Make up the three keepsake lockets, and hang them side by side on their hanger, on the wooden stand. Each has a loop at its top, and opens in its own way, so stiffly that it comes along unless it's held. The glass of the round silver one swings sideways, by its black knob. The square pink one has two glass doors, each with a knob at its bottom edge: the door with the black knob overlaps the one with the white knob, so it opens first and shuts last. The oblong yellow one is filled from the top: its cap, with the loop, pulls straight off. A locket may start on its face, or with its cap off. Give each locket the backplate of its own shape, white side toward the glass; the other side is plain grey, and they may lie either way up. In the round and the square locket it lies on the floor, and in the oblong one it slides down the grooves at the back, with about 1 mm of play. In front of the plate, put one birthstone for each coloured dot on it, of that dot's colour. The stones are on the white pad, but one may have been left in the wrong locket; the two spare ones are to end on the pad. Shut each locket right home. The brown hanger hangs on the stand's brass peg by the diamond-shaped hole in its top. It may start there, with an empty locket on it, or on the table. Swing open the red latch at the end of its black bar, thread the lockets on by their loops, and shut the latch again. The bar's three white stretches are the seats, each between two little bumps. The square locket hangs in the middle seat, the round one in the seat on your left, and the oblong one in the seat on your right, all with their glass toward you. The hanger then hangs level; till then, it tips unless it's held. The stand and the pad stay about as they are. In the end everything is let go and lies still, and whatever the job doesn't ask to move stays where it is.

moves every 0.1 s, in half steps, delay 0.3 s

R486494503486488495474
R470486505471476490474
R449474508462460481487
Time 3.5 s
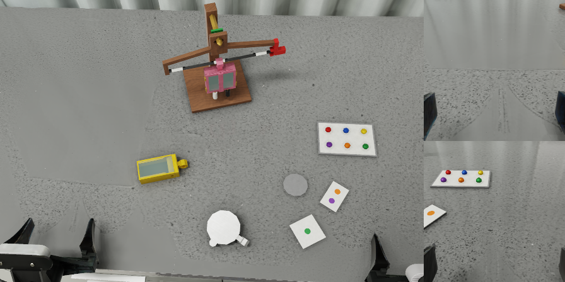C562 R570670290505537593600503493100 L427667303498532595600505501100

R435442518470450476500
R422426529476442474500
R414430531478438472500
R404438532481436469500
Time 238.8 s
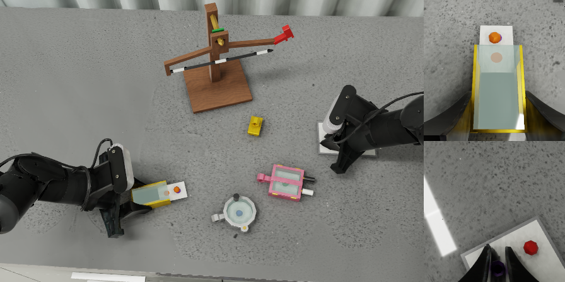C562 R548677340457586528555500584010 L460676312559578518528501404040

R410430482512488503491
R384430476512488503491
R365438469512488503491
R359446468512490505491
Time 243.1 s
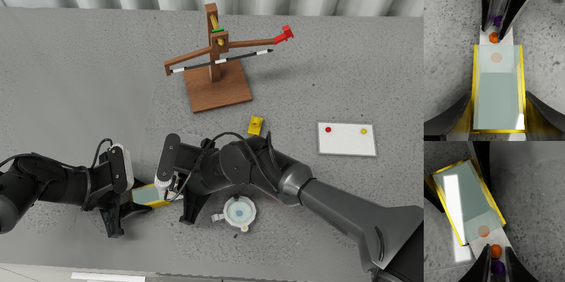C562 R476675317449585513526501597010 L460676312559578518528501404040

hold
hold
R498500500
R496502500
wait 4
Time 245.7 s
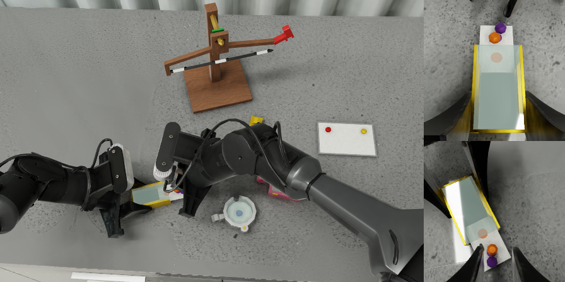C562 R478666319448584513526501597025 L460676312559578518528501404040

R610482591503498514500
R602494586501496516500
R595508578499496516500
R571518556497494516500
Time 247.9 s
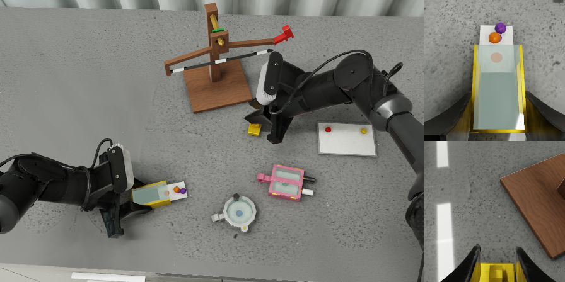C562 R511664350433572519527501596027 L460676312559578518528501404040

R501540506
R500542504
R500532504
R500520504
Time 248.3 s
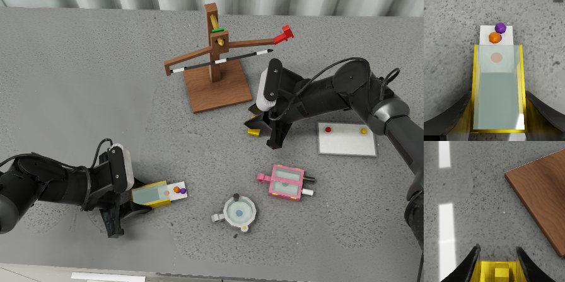C562 R511668349432571518527501596027 L460676312559578518528501404040

R500510504
R500508502
R500508502
R500506502
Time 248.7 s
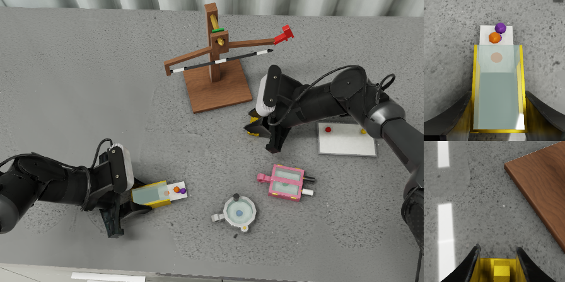C562 R511671350432571518527501596027 L460676312559578518528501404040

R500504500
hold
hold
R498500498498500498473
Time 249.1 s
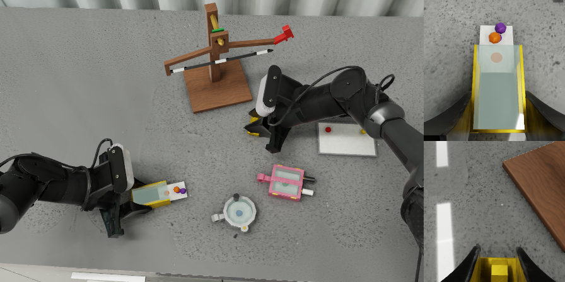C562 R511672350433572519528501596027 L460676312559578518528501404040

R498500498498500498473
R500500500498500500487
R502500500500500500489
R500500500500500498489
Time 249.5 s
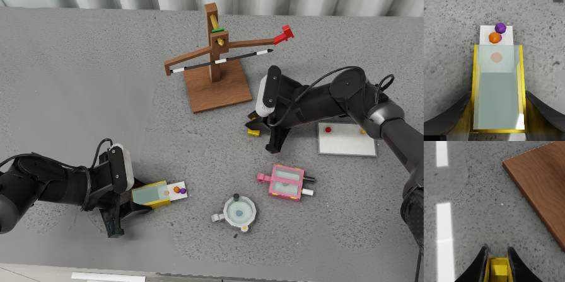C562 R511672350433572519528501596013 L460676312559578518528501404040

R500500500500498498489
hold
hold
hold
hold
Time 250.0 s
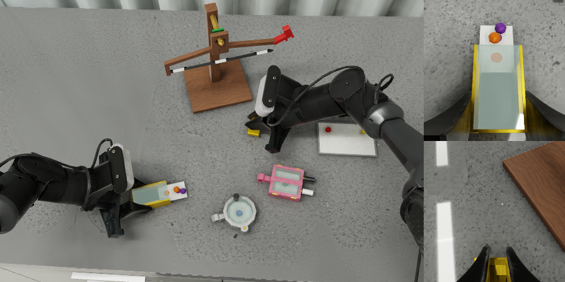C562 R511672350433572519528501596012 L460676312559578518528501404040

R499478494492508503490 L500492500
R501456492484516503490 L500484500502500498490
R502452480468534507490 L500476498501500494490
R502450472457548510490 L500468500503500494490
R501460464449558512490 L500462502505498492490
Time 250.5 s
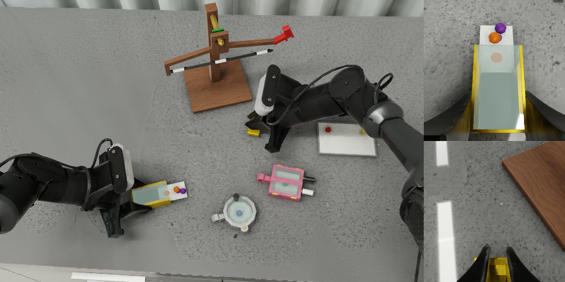C562 R511672350434573518530503595012 L460675312559578518528500404040

R500472454445560513490 L501458506507498491490
R502478448443562511490 L504456506507498491490
R503480446443562511490 L510456505507500491490
R505482443445564511490 L518460500505502494490
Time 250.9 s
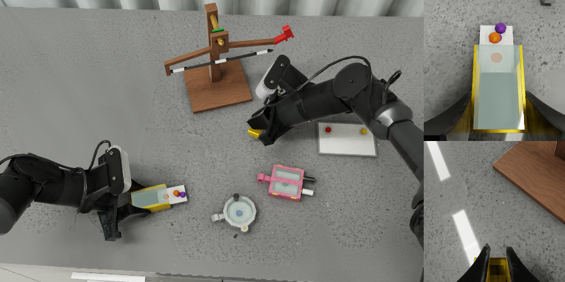C562 R511665346435574517553527580012 L460674310561577515526498404040

R507486439445562511490 L524464498505504494490
R507490437445562509490 L530470495506504496490
R507494437445562509490 L531472491506506496490
R507498435443564509490 L533474491506506496490
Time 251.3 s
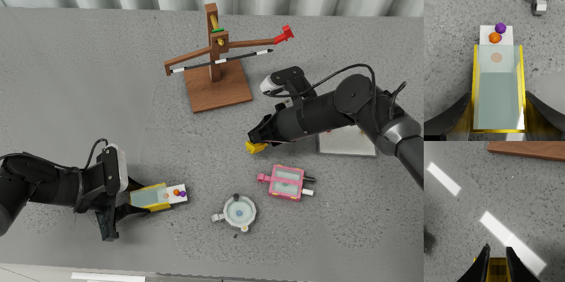C562 R510662336437576514573552544012 L461670309563576515525498403040

R506500433443562509490 L532476493506506496490
R506502433443562509490 L532478493506506496490
R508504433443562509490 L532478493508504497490
R509508435443562509490 L532478495508504497490
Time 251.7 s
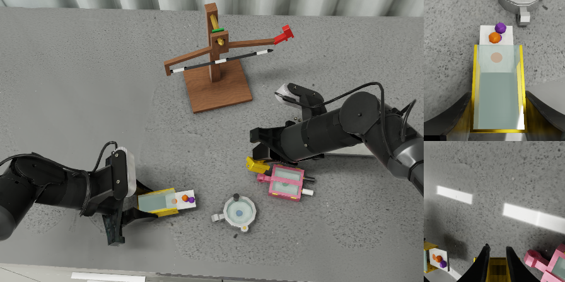C562 R510660327438577512578562503012 L465669306564575512521498402040

R507512437443562509490 L532478495508504497490
R505516439442562507490 L532480495506504496490
R505518441440562507490 L532478497508504495490
R503520446441562509490 L532478497508502495490
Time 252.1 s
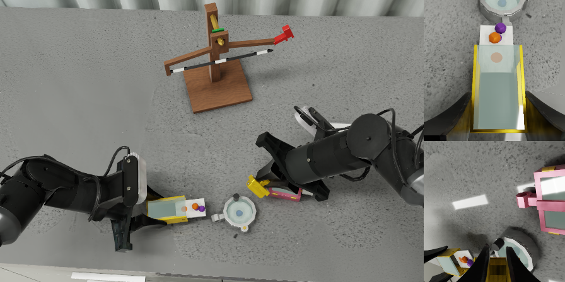C562 R511659315437577508565558451012 L470668302565575508514498401040

R504522448441562509490 L534476499508502495490
R502522454439562509490 L534476499508502495490
R500524458439562509490 L534476499508502495490
R497526466445556509490 L534474499508502495490
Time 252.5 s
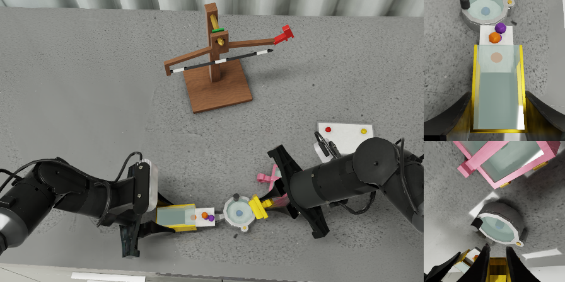C562 R511660306436577506540539417012 L474668298565576504509497400040

R494526472451550508490 L534474501508502495490
R481524486466534505490 L534472501510502495490
R470524497478522504490 L534474501510502495490
R476520504490512501490 L527476508510500495490
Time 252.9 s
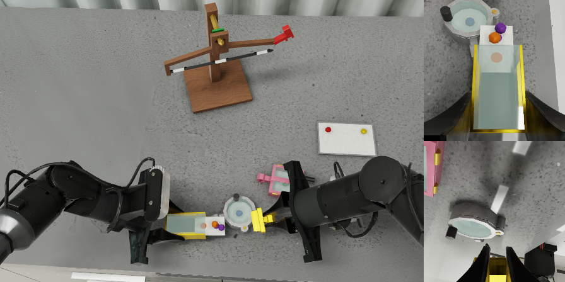C562 R512662300434575504507511401012 L478668295565576500504496400040

R489522507494506499490 L517476515509496493490
R497522506494504499490 L512478519509494493490
R501522506494504499490 L510478519508494495490
R501520506496504498490 L510478519508494495490
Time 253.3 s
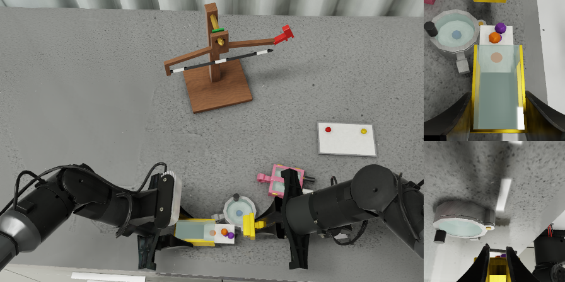C562 R508662298432573503497502400012 L481667292565576498500497400040

R501522506496502496490 L510478519507494493490
R500518504 L507482515508496495490
R500510502 L507486509506498496490
R500504500 L504490506
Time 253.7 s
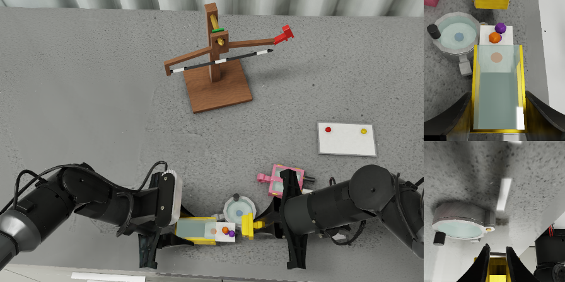C562 R508663298432573503496501400012 L482666293565576498500497400040

L502494502
hold
hold
hold
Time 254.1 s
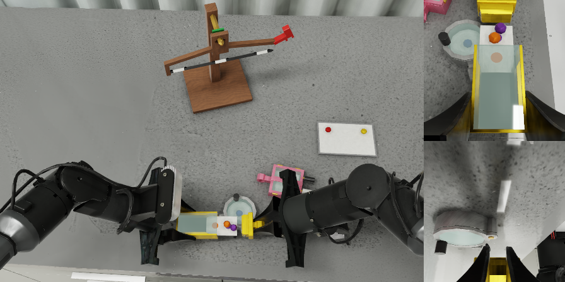C562 R508665299433574503495499400012 L482665295566575501502500400040

hold
R494502501
R486502499
R480500500
R476496502
R474492506
R475490508
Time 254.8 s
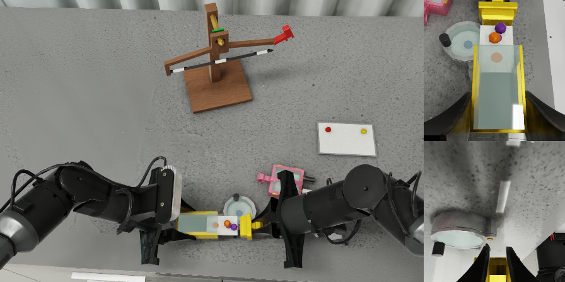C562 R507666298433574502496499400012 L483664295567574502502500400040

R475488508
R475488508
R475488508
R475490508
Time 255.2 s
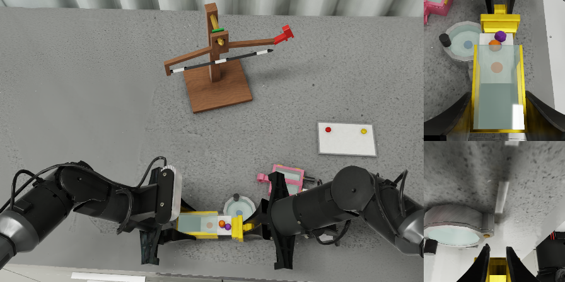C562 R503666298433575502496498400012 L483664295567574502502500400040

R483490507
R491490509
R497490508
R499492508
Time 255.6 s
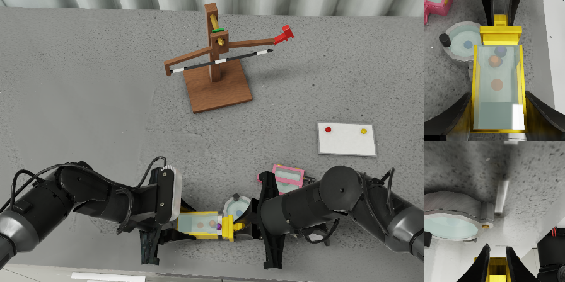C562 R499665298433574501496498400012 L483664295567574502502500400040

R499492508
R499492508
R501492506
R500494504
hold
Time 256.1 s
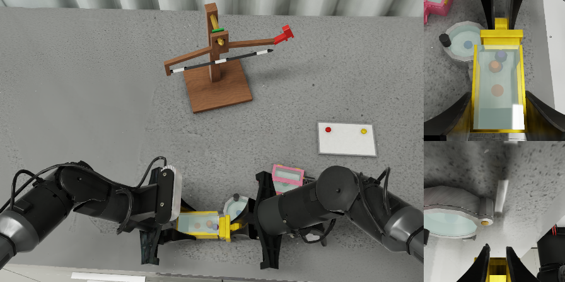C562 R498665298433574501496498400012 L483664295567574502502500400040

hold
hold
R500496500501502510490
R500494500501500516490
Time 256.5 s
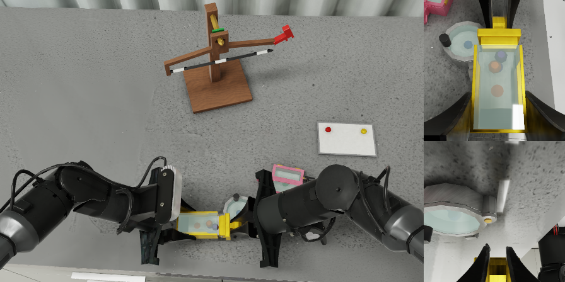C562 R498665299433575502496498400012 L483664295567574502502500400040

R500496500502500518490
R498494500501500516490
R498496498499502510490
R498496496499502506490
R496498496
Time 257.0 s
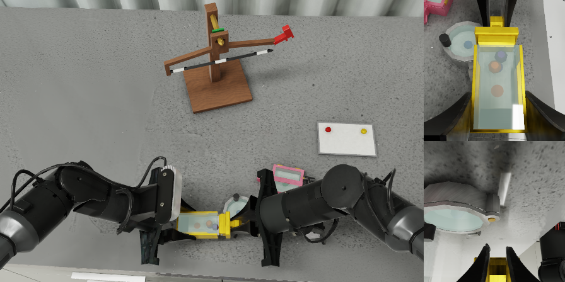C562 R498664299429570503496499400012 L483664295567574502502500400040

R496498496
R494498495
R494498495
R496500494
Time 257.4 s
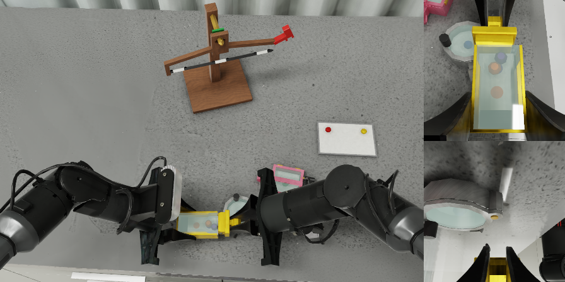C562 R498664300427569504495500400012 L483664295567574502502500400040

R496498494
R496498494
R496498494
R496500494
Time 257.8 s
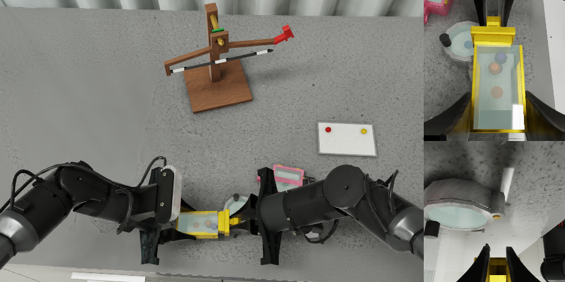C562 R498664300427569504494500400012 L482664295567574502502500400040

R496500494
R498500494
R498498494
R498500494
R498500494
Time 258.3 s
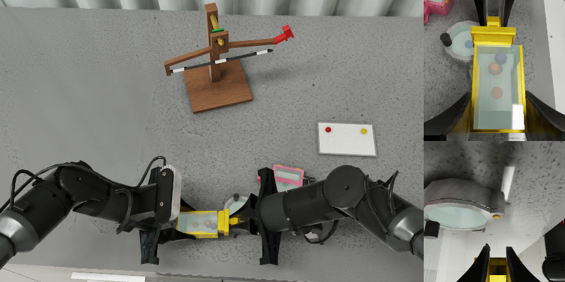C562 R498664300427568505493500400012 L482664295567574502502500400040

R498498494
R498498496
R498498496
R498498496
